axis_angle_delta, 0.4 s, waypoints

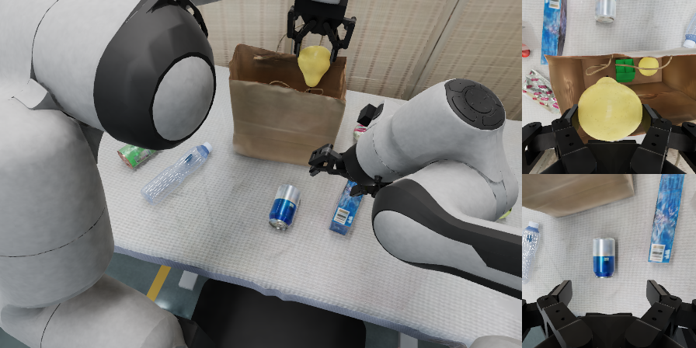R 361 -39 248, 18 33 -93, -5 -94 -34, 85. L 626 63 332, -4 1 -100, 1 100 1, 66. Camera -15 6 811, 52 15 -84, 28 -96 1

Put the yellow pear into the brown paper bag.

right position: 0.0 0.0 0.0; rotation: -0.29 -0.82 0.50 0.1; gripper: 8.5
left position: -2.1 -0.2 -15.2; rotation: -0.37 -0.93 0.04 0.4; gripper: 2.7
